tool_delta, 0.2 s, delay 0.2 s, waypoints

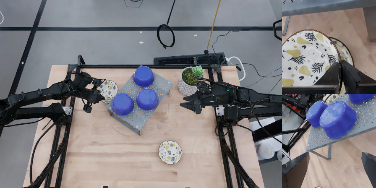R 189 800 328, -89 45 11, 40 62 67, 66. L -224 933 406, 64 76 10, -34 40 -85, 4. Camera 1033, -1 91 42, 100 1 0

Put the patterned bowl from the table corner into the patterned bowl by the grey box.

R500500501500500500501 L489517523500500498496
